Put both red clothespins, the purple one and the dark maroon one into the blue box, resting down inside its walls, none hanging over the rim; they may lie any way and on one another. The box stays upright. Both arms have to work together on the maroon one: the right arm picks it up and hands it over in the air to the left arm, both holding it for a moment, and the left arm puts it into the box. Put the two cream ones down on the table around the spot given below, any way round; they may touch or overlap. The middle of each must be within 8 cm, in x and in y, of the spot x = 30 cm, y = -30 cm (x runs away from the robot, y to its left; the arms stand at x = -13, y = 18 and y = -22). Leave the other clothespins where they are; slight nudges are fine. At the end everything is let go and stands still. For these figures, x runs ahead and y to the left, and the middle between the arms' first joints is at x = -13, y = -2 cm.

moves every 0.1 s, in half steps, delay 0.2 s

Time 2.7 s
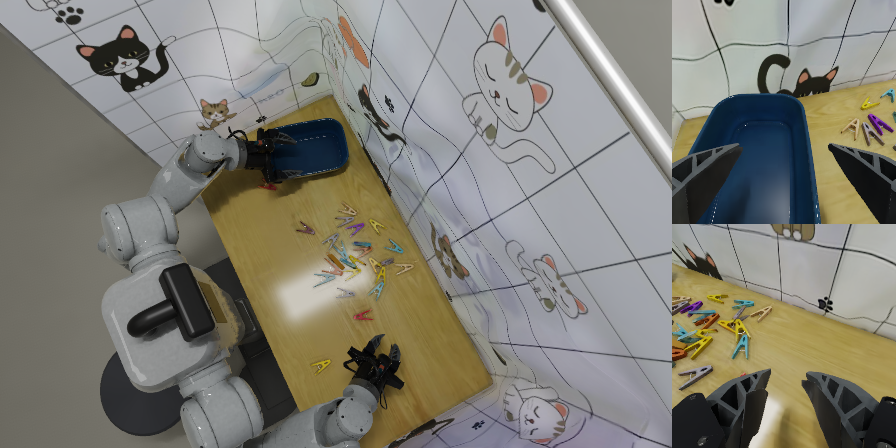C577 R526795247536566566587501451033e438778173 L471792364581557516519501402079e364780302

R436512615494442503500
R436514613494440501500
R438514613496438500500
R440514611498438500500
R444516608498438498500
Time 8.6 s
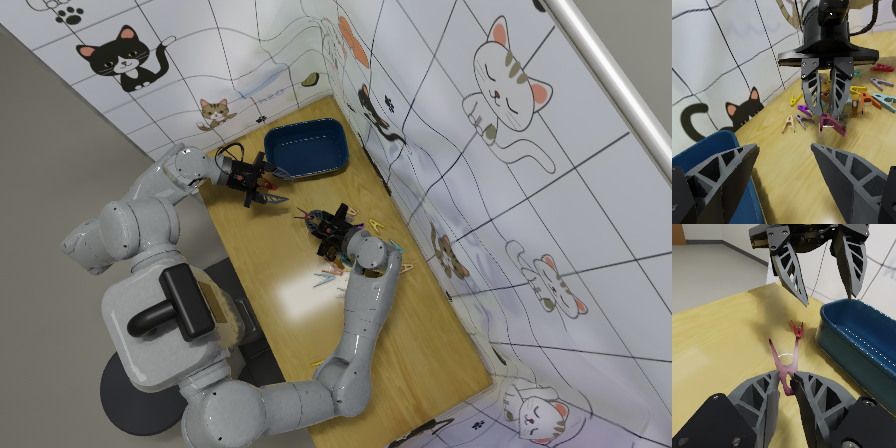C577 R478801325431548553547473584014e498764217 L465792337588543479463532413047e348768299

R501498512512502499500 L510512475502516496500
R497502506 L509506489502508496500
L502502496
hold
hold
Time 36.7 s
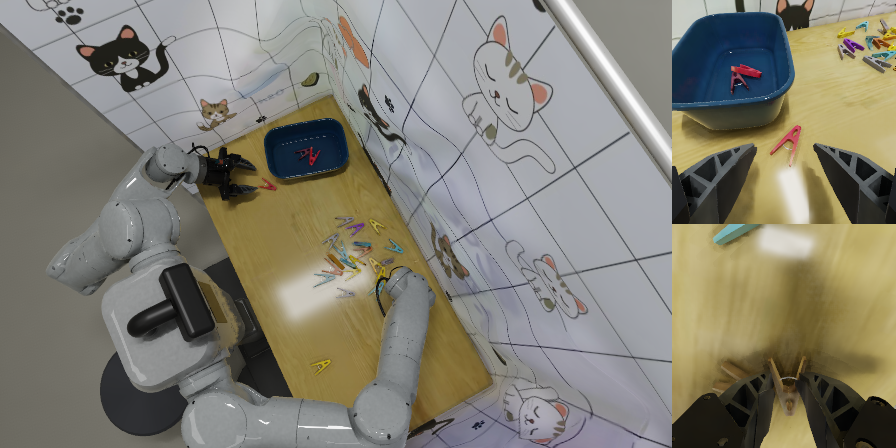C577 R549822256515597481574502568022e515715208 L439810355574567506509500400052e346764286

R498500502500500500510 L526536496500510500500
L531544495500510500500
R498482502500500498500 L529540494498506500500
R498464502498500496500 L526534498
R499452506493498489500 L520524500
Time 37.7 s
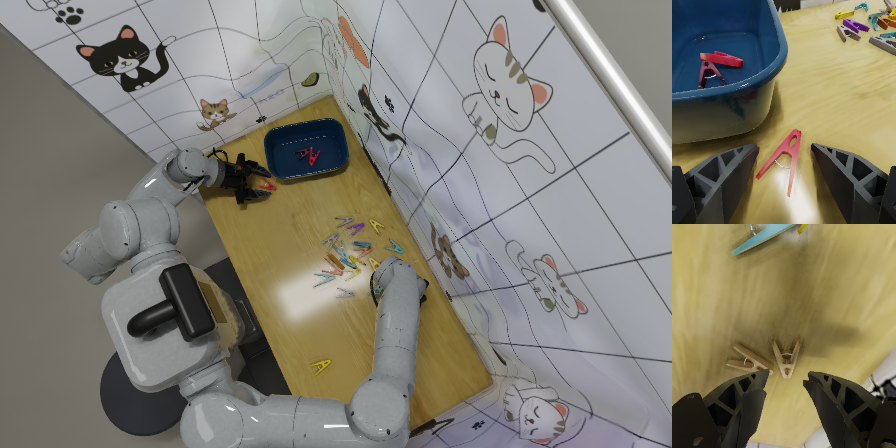C577 R548812258525593474571501571036e515708212 L448822354573568501501500400047e349769293

hold
hold
hold
L500500500500500500495
L500500500500500500495
L500500500500500500490
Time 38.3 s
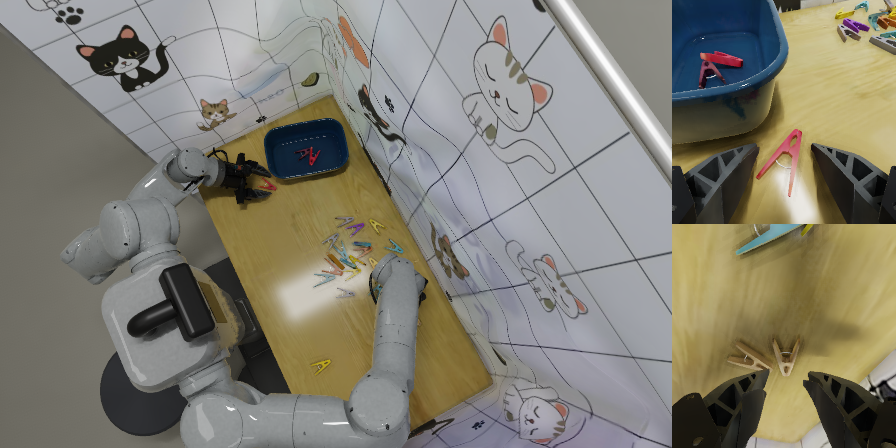C577 R548812258525593473570502571036e515708213 L448822354573568501501500400045e349769293

L500500500500500500490
L500500500500500500490
L500500500500500500490
L500500500500500500490
L500500500500500500490
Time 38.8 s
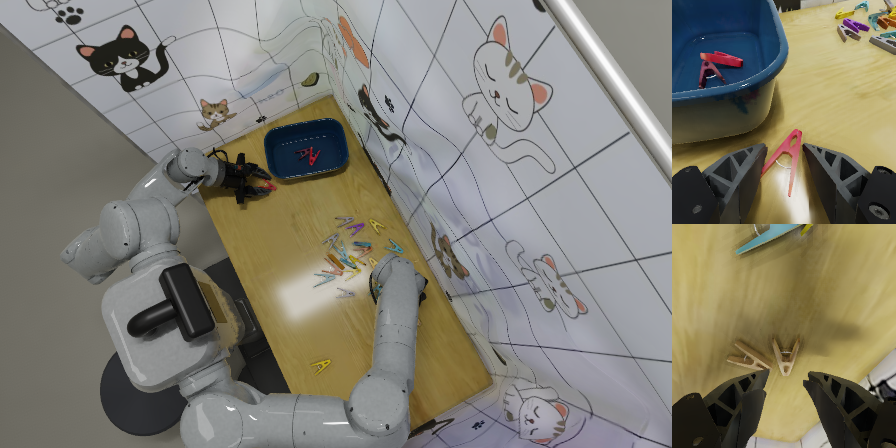C577 R548811258525593473570502571036e515708213 L448822354573568501501500400028e349769293

L500500500500500500490
L500500500500500500490
L500500500500500500490
L500500498500500500491
L500500498500500500495
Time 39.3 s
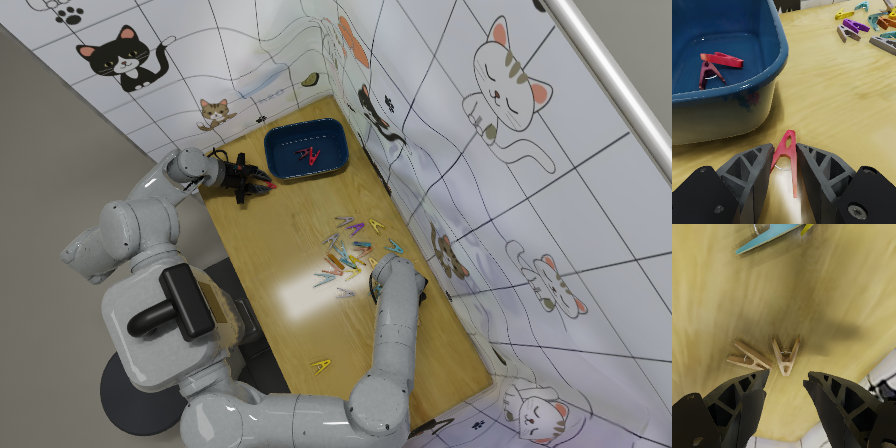C577 R548811258525593473570502571036e515708213 L448822354573568501501500400018e349769293

L500500500500500500495
L500500500500500502495
L500500500500500500505
hold
hold
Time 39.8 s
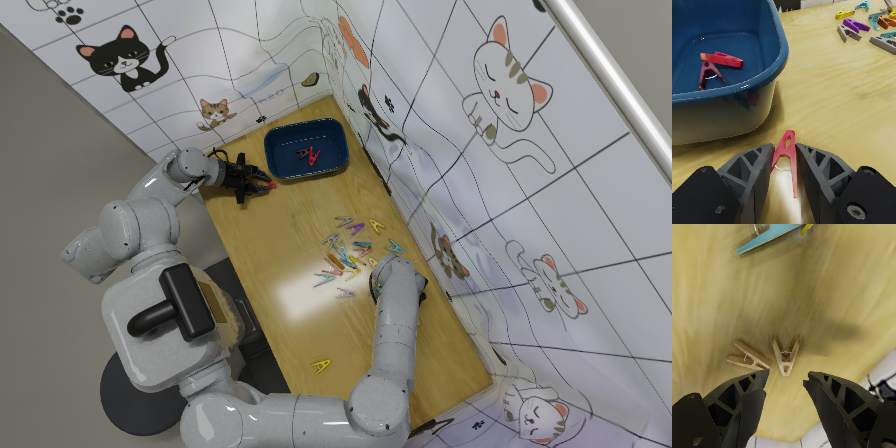C577 R548811258525593473570502571036e515707213 L448822354573568501501500400018e349769293

hold
hold
R497496506502492502500 L505478494
R495490514502486504500 L509458491
R487488531505478508500 L534434473501498494500
R482488547507472513500 L556426455499498490500
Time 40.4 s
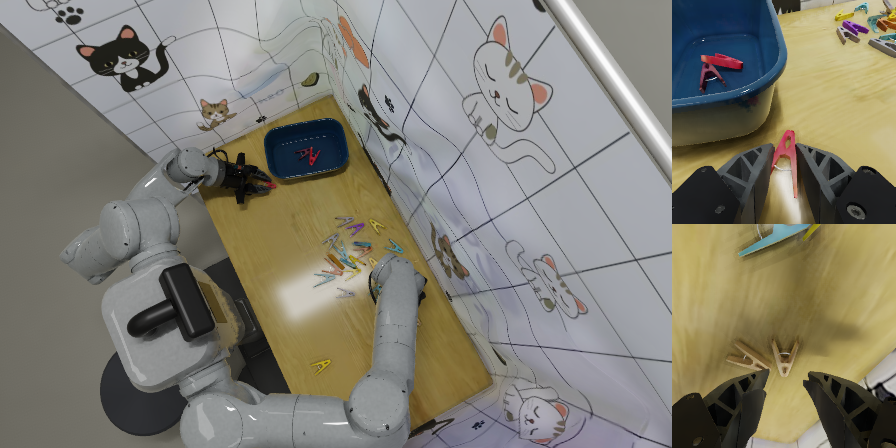C577 R548811260525594475566502575036e515707214 L449819353573568501502500400018e350769292

R474490566509464515500 L581428441499498486500
R469492580509460515500 L594434438499498484500
R464496585509458515500 L608438441496498482500
R462498589509458513500e499520530 L613442450496496482500
R458500591507458513500e499526534 L609450493497490484500
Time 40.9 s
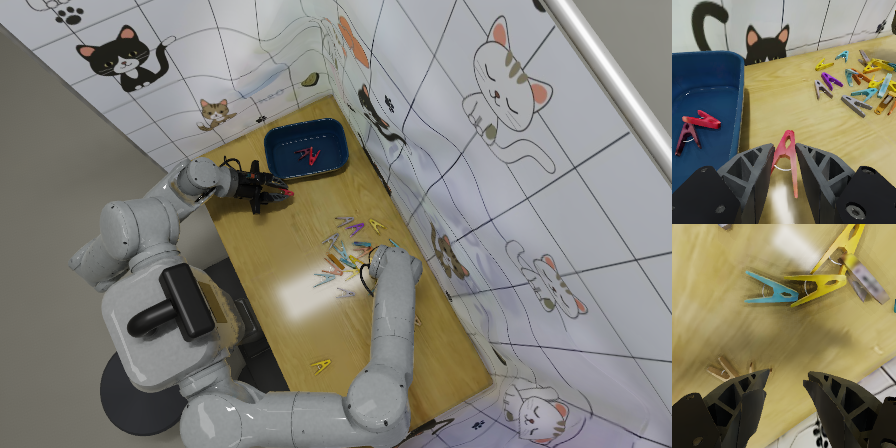C577 R541808276518598489537504593036e514706218 L468803340580560503506497400018e357774290

R452504592507458513500 L604454531499488490500
R452504592505456510500 L561478582502486500500
R452504590505456510500 L521494610503488506500
R454504590503456508500 L485520623505488512500
R454506588501456508500 L474532620505488512500
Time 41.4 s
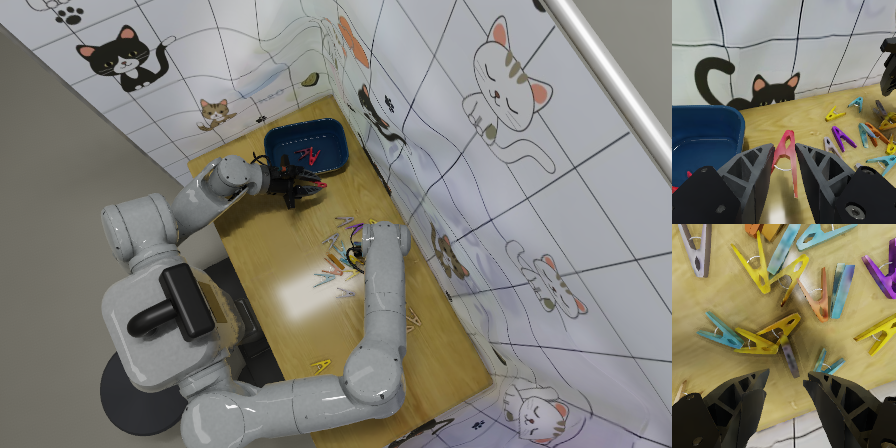C577 R530809299510600499496501600036e512711230 L486797352581557511516496401018e372784298

R453506582499458506500e479532558 L469548602503490510500
R458506573499462506500e477534554 L471556582503494508500
R459508557499468508500 L475560552501496506500
R472508544500474504500 L483558535e507504493
R481508529500482504500 L491546515500498502500e509506487
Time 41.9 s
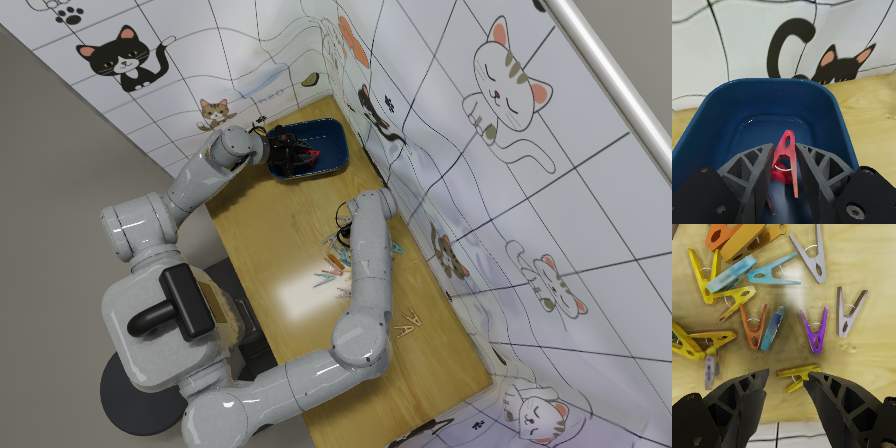C577 R519810318504600501460501592036e507716243 L480808375575563519523502403018e375785309

R486510517500486504500 L495532508
R493506507500494502500 L500514502
R494504501 L500506500
hold
R496502500
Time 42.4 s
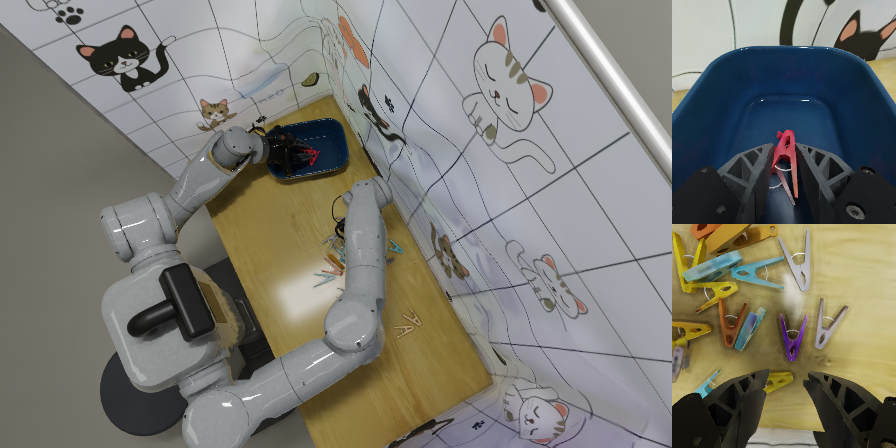C577 R517811322503600501450501587036e505718248 L478816377574564519524501403018e376785308

hold
R496502500
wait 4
R488516495497508506495 L502498500500500500515
R479532490495516512495 L502498500500500500515
R483546492495512508500 L500500500500500500509
R490552497498506504500
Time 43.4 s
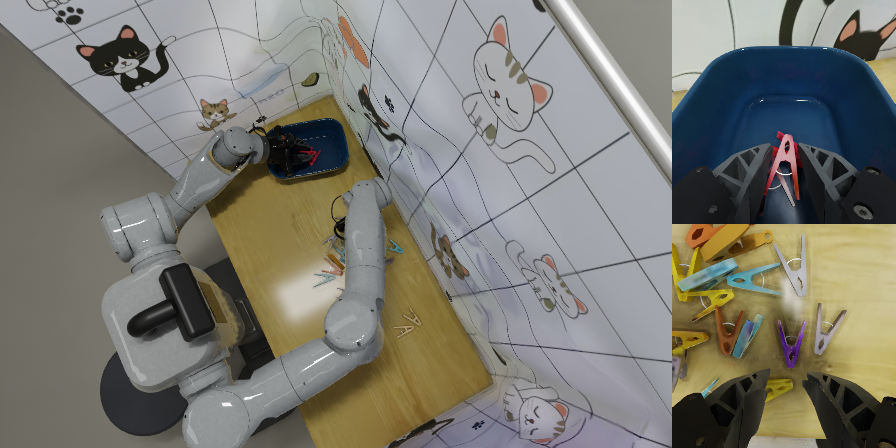C577 R514814321498600499456500590032e504720249 L479816377574564519524502403030e376785307

R494542497 L488482499502498500500
R498530498 L478462496502496500500
R502514500 L444448493506492497500
R502506500 L415444489508492495500
L391448488509484491500
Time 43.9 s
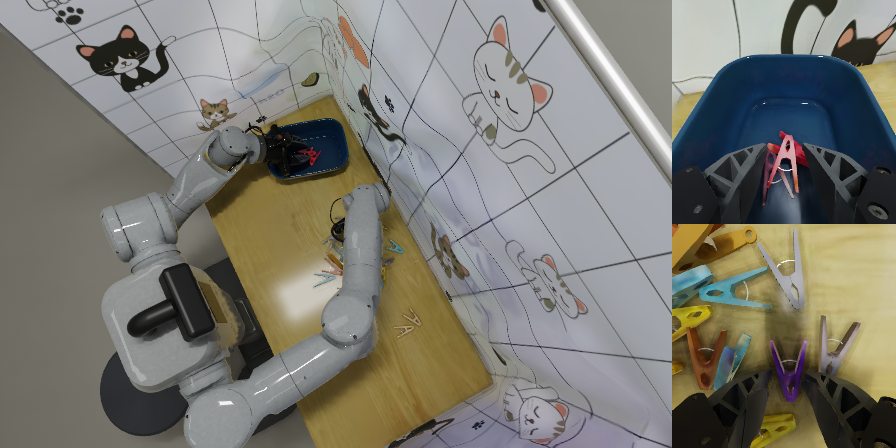C577 R513823320496600498458500591032e503725250 L474809376575562523526504404031e372784302

L382448492511478487500
L392458495511474485500
L406464498510472483500
L436478498507478485500
L456488502505484488500
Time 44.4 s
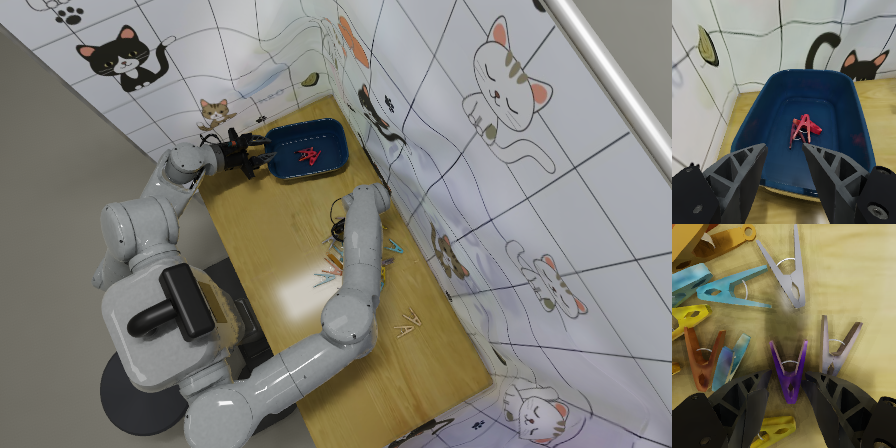C577 R513823321496600498458500591032e503725251 L448797374577549542544507411031e364777279

L480494500503492494500
L490498501
hold
hold
hold
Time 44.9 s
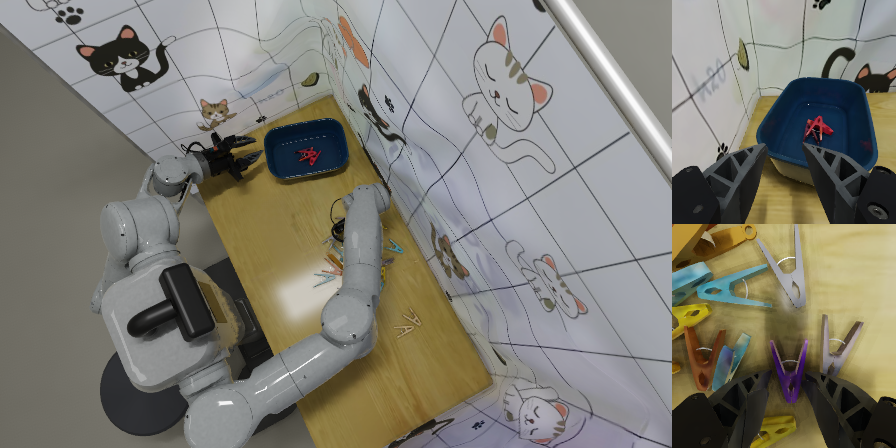C577 R513823321496600498458500591032e503725251 L443795374575544549551507414031e366773268

R500500500500500500495
R500500500500500500495
R500500500500500500490
R500500500500500500490
R500500500500500500490
R500500500500500500490
R500500500500500500492
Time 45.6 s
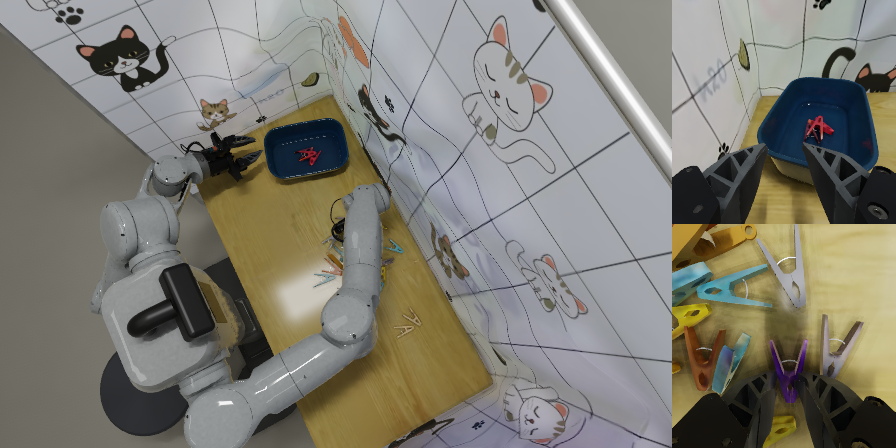C577 R513823321496600498458500591016e503725251 L443795374575544549551507414031e366773268

R500500500500500500492
R500500500500500500495
R500500500500500500495
R496474504502506502505
R489450507503512506500
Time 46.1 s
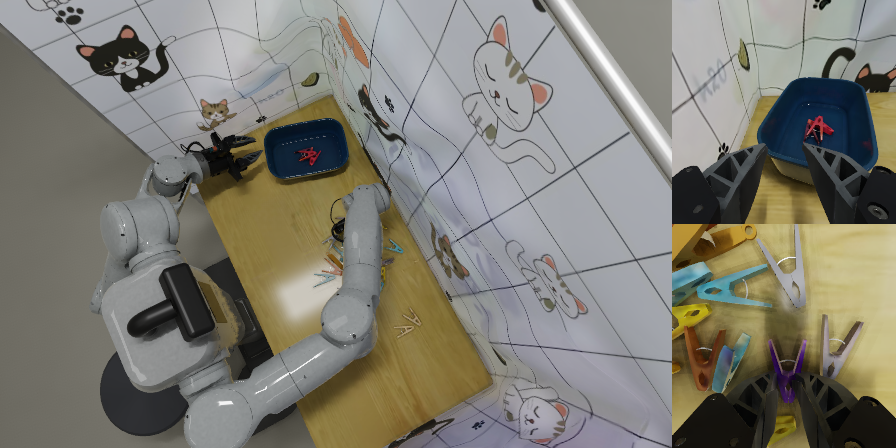C577 R513823321496600498458500591015e503724250 L443795374575544549551507414031e366773268

R471420530507524515500
R452404548508534521500
R429412572512542525500
R414426585512548529500
R408448586507550531500
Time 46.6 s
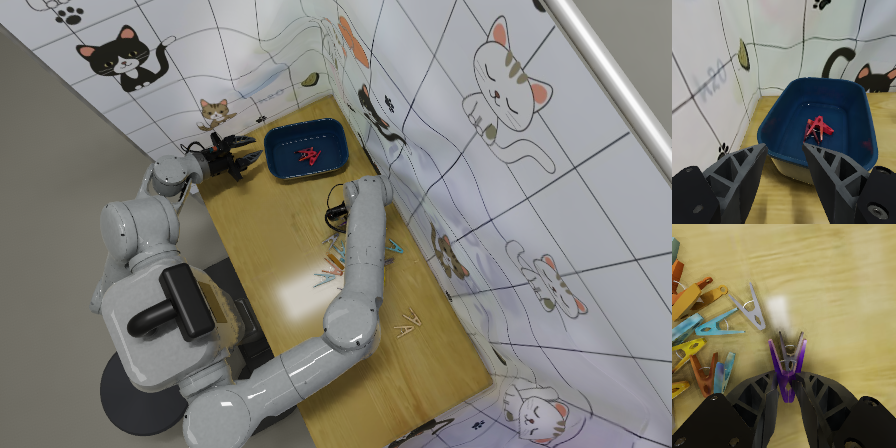C577 R503805329482598506484491598015e503721251 L443795374575544549551507414031e366773268

R410462587506552529500
R413480583506554529500
R417488581504556526500e474542524
R421500575502556524500e472552522
R417506575504556526500
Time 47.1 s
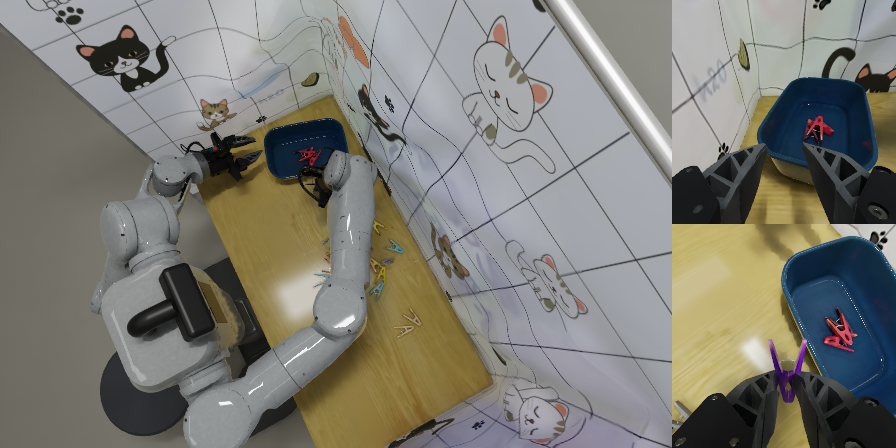C577 R482797351467591525537488592015e497725258 L443795374575544549551507414031e366773268

R426520568502558524500
R432530564502558522500
R437548555502552522500
R444560547502550520500
R459570529501538516500
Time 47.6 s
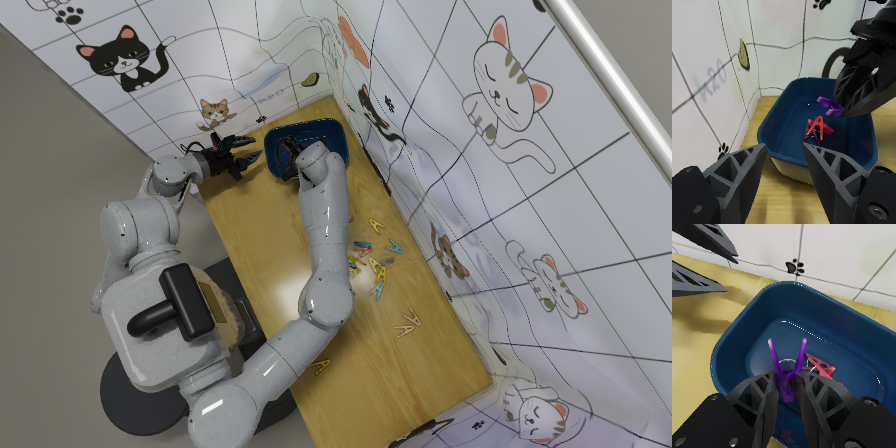C577 R466803370470584546580496560015e488738262 L443795374575544549551507414031e366773268

R467572515499524514500
R485558507499514508500
R490540501499508506500
R498518500
R498504500
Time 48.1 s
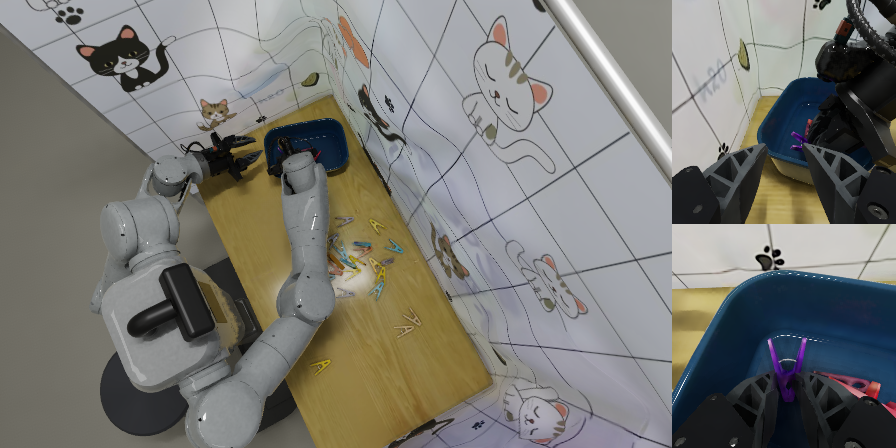C577 R460818374474581553591502541015e479750264 L443795374575544549551507414031e366773268

hold
hold
hold
R498498502500500500515
R498498500500500500515
R500500500500500500510
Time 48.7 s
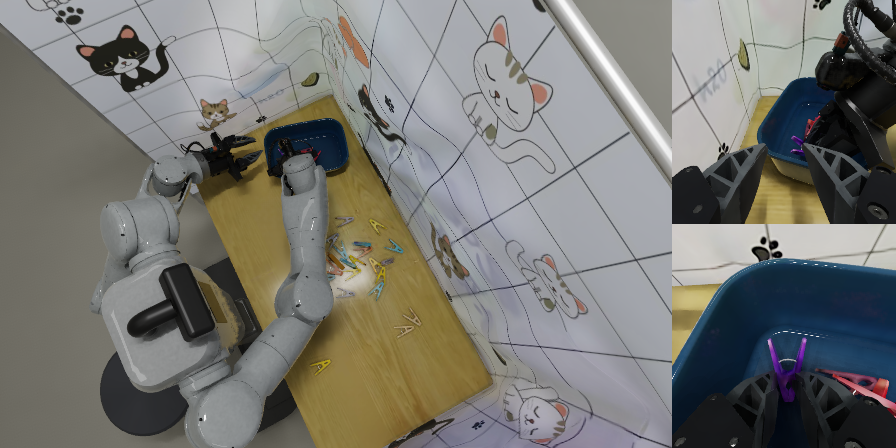C577 R460819374474581553591503540020e478751264 L443795374575544549551507414031e366773268

hold
hold
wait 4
R502476498504500502500
R504454498506498505500
R515434493515496509500
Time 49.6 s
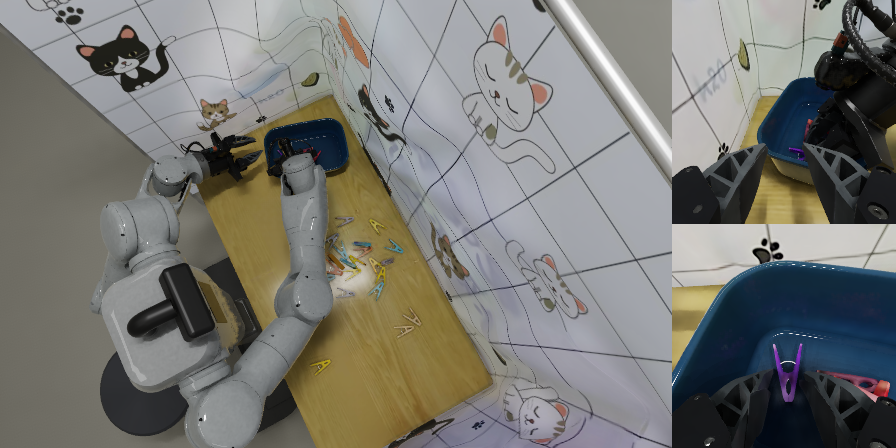C577 R459817374473580553591504541029e480751262 L443795374575544549551507414031e366773268

R521422490523494512500
R523438488519496508500
R517456491514496503500
R506476497508498501500
R506492499
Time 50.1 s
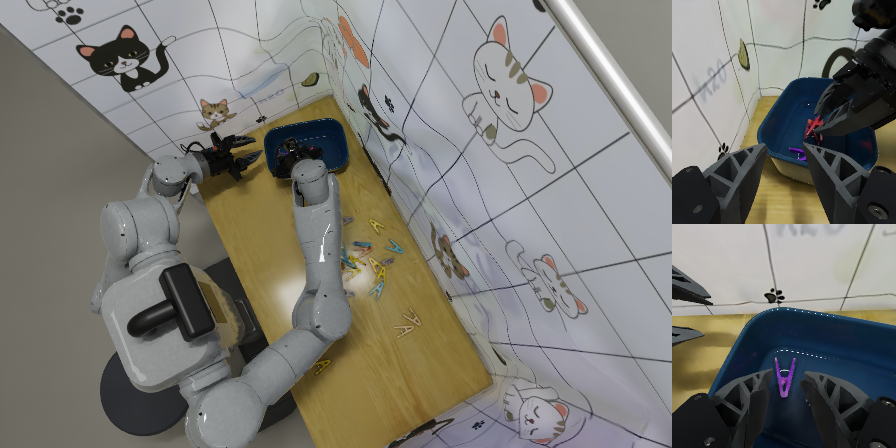C577 R462802372465570563589504545029e488752255 L443795374575544549551507414031e366773268

hold
hold
hold
hold
hold
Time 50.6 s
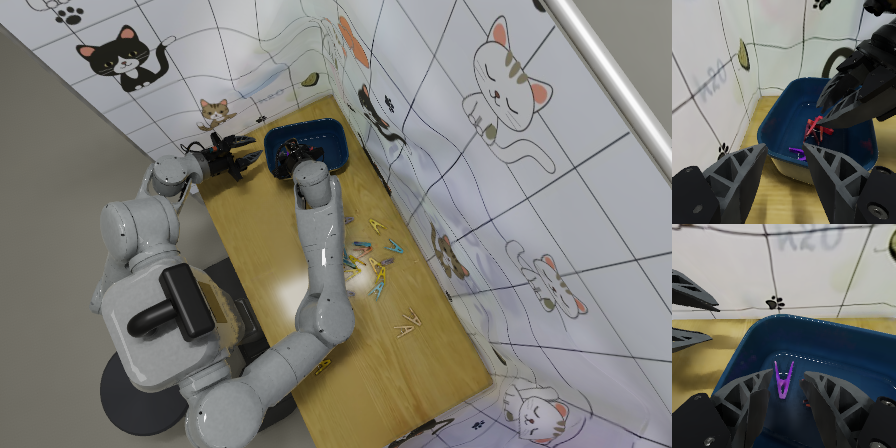C577 R463801372466569563589503545029e489752253 L443795374575544549551507414031e366773268

hold
hold
hold
hold
hold
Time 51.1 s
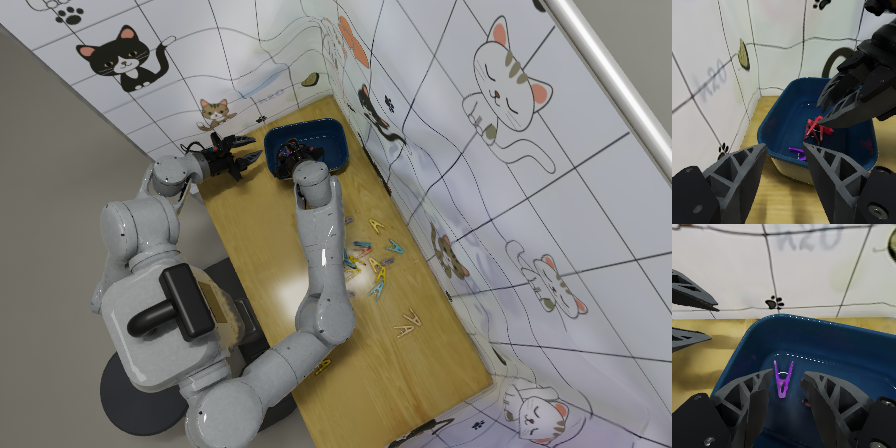C577 R463801372466569563589503545029e490752253 L443795374575544549551507414031e366773268

hold
hold
hold
hold
hold
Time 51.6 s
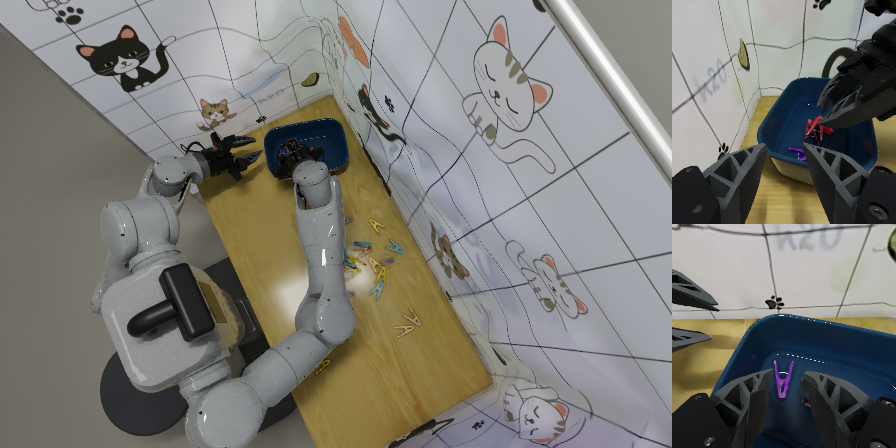C577 R463801372466569563589503545029e490752253 L443795374575544549551507414031e366773268

done
